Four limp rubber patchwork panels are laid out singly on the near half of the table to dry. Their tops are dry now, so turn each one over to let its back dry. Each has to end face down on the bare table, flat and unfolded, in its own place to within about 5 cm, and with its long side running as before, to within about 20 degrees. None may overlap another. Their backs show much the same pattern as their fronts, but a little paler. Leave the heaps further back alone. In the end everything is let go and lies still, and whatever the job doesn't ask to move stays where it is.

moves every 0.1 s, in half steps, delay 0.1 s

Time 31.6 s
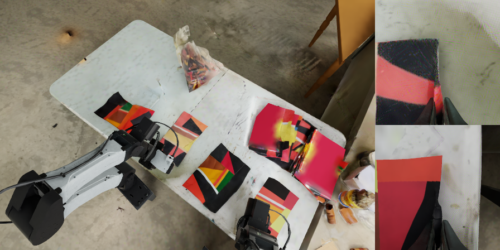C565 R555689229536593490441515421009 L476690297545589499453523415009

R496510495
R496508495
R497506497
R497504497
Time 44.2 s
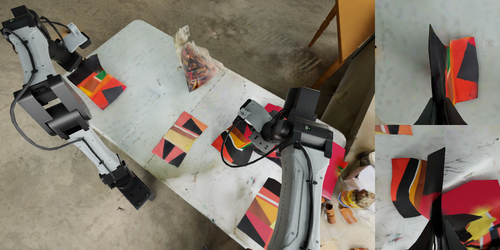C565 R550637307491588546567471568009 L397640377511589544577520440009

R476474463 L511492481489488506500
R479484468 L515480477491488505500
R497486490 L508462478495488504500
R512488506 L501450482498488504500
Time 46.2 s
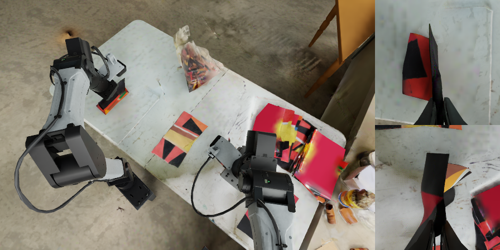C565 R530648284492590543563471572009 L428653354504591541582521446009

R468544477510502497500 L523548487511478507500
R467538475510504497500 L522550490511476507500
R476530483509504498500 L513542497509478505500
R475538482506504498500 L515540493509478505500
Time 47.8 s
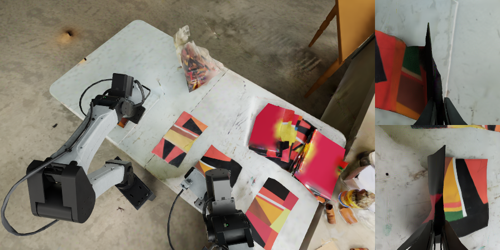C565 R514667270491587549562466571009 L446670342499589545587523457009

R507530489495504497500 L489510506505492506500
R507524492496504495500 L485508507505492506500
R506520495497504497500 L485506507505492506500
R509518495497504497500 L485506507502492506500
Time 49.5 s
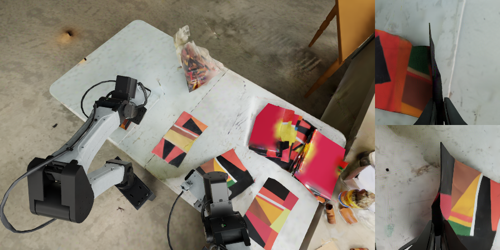C565 R514672268493588547563467570009 L446672342494588547588527460009

R466544496491510508500 L534544488502496499500
R466536515495512509500 L519540498502490493500
R463532527498510510500 L514542499501490492500
R468518528503508510500 L512534498501494492500
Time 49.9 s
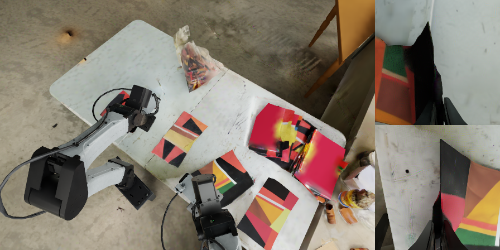C565 R509681266493591540566474571009 L453680338495589544587525458009

R475512520505506509500 L508528501502496493500
R480510513505502509500 L505524503502498493500
R482512507503500507500 L507524505501498494500
R483512504502498509500 L507522505501500494500
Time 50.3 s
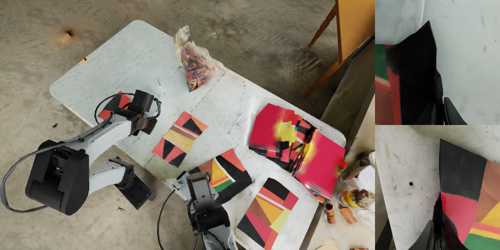C565 R506685267493592539569476568009 L454686337496590544588524460009

R483510504502498509500 L507520505501500494500
R481508502501496507500 L505518503501500494500
R480510501501496507500 L505516503499500493500
R480510498499494508500 L505516503499500493500
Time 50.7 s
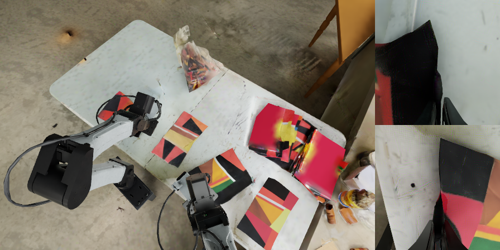C565 R506687267492592539570477568009 L454689337497590543589523460009

R482508499499494508500 L505510503501500494500
R483504498499494508500 L504506502
R482502499499494508500 L503502503
R482500499501494507500
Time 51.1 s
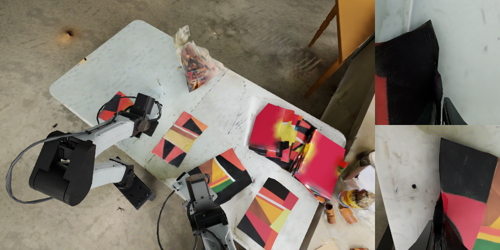C565 R506688267492592539570477568009 L454690337497590543589522460009

R482500499501494507500
R483498498499494508500
R484498500498494507500
R486498498499494506500
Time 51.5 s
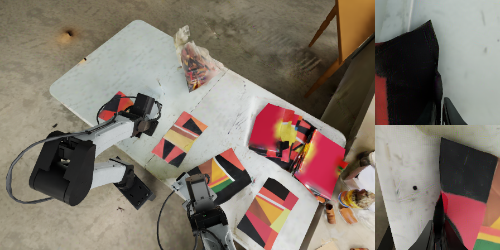C565 R505689267491591539570478568009 L454690338498590543589521460009

R490498498
R492498499
R497498500
hold
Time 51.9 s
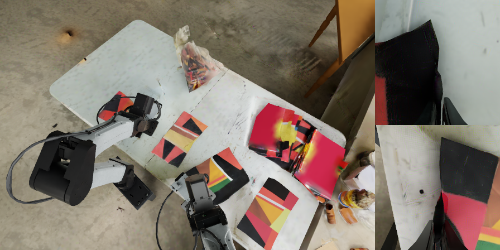C565 R504689266488591539569480569009 L455691338499590543589520460009

hold
hold
hold
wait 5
R515500490500488500500
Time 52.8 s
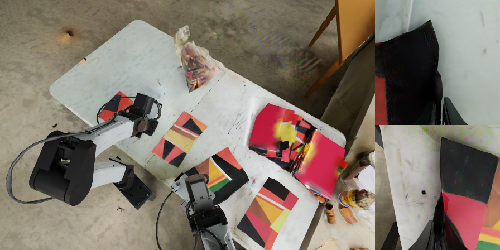C565 R503689266487591539569480570009 L455691338499590543589520460009

R525500483500478500500
R528502475500470500500
R527506473499472498500
R522510472497474497500
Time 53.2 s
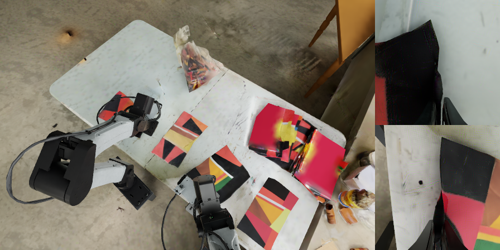C565 R506688265483591539563480575009 L455691338499590543589520460009

R517512476496478498500
R517512479496480498500
R517512479496482498500
R517512479496484498500
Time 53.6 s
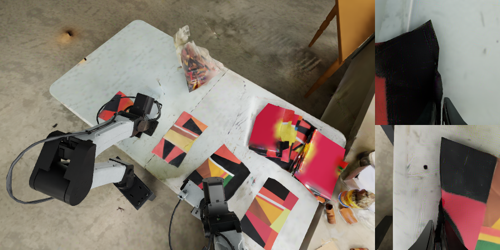C565 R509689263479591537554479581009 L455691338499590543589520460009

R514512479496486498500
R509508482496492498500
R506506485496494498500
R503504488
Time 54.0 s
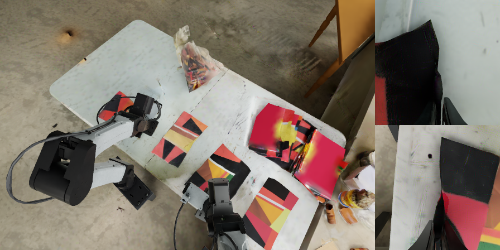C565 R511690262478591535549479585009 L455691338499590543589520460009

R503504488
R502504490
R502504490
R501504492
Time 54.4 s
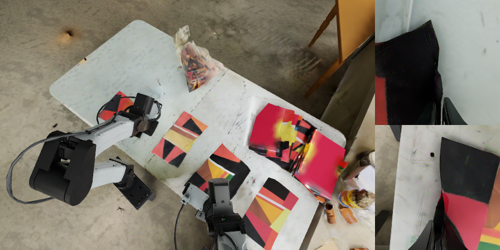C565 R511690262478591535547479585009 L455691338499590543589520460009

R501504492
R501504494
hold
hold
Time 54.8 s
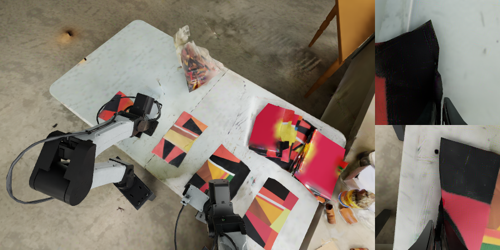C565 R511690261477591534548480586009 L455691338499590543589520460009

hold
hold
R500500500500502500520 L500500500500500500520
R500500500500502500520 L500500500500500500520
R500500500500502500513 L500500500500500500513
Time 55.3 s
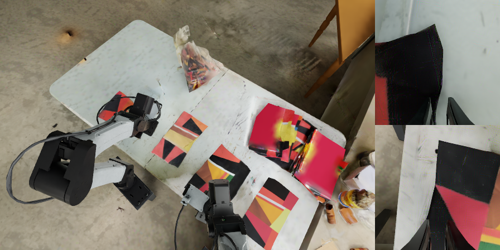C565 R511690260477591534548480586022 L455691338499590543589520460022

hold
hold
hold
R504458502 L500460500
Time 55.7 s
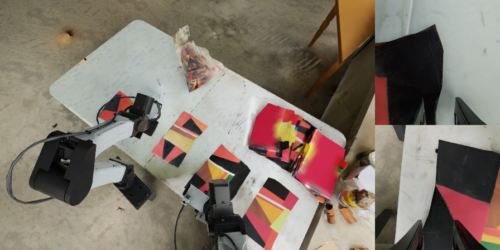C565 R511690260477592533548481585029 L455691338499590543589520460029

R506416501 L497420500
R522382505503500500517 L485382504502500499516
R538370503503498500517 L472362510504500499516
R553386486494496499526 L456374497498502501527
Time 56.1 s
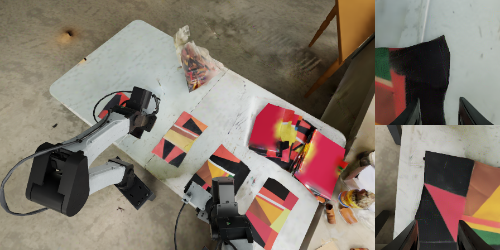C565 R513677263478590538550477583041 L453679340499589546590520462040

R554398472489492499518 L452388485490506503519
R552398469487490500527 L453392479490508503528
R550396470490488500518 L457388481491510502518
R547394472491486502527 L459386481493512501527
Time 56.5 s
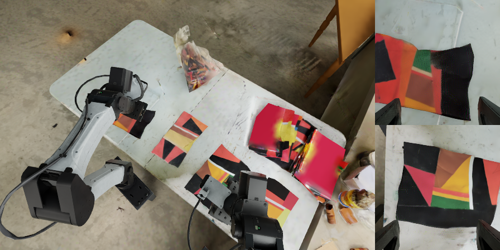C565 R524658263480590539553476581075 L444660342497589546591521465075

R547398472490486503518 L459384484494512499518
R524436476490486503510 L476424483493512501510
R502472478491486505500 L496466483492512499500
R487500480491486505500 L511498478490512498500
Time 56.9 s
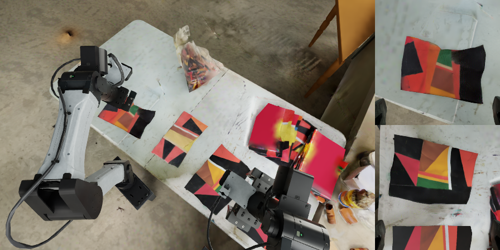C565 R534643262481590539553476581097 L437644342497589546591522465097

R487502487494490505500 L512498486493508498500
R492500496495492504500 L511492494499508498500
R494498499497494503500 L509490498502506499500
R497496503 L506488501
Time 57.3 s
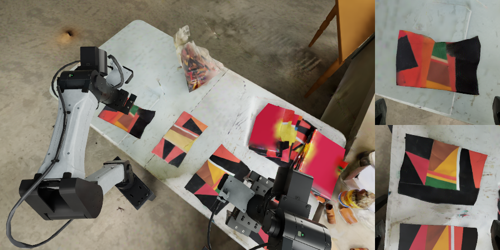C565 R532644259478591535550480584097 L437645340498591542590520461097

R500494503 L505488503
R500492503 L503490503
L501494502
hold
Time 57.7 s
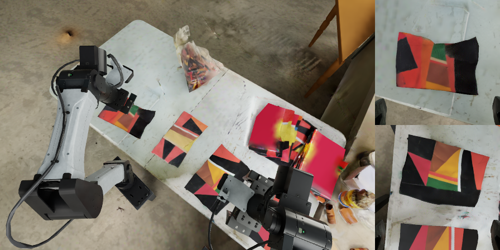C565 R532643260477591534549481585097 L438644340499590543590519460097

hold
hold
hold
hold
hold
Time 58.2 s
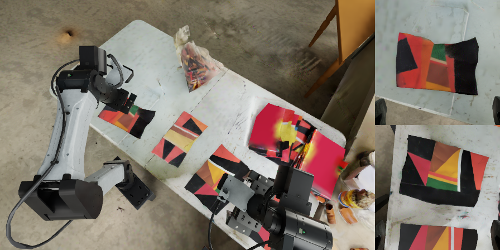C565 R532643260477591534549480585097 L438644340499590543590519460097

hold
hold
hold
hold
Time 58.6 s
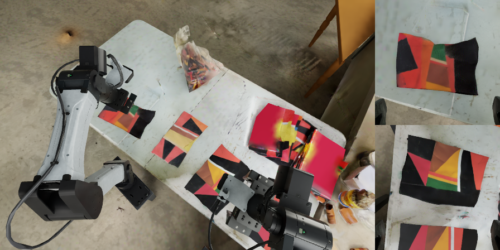C565 R532643260477591534549480585097 L438643340500590543590520460097

hold
hold
hold
hold
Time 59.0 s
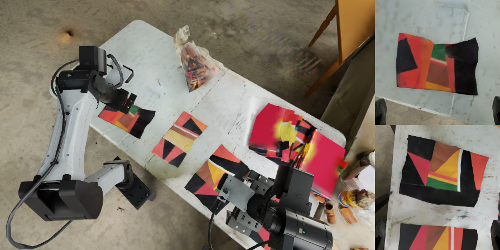C565 R532643260477591534549480585097 L438643340500590543590520460097

hold
hold
hold
hold
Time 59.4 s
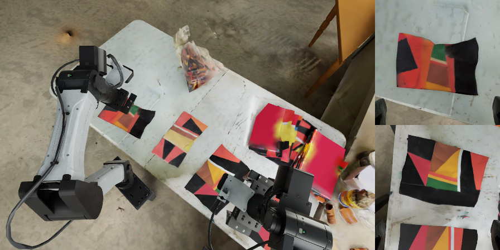C565 R532643260477591534549480585097 L438643340500590543590520460097

done
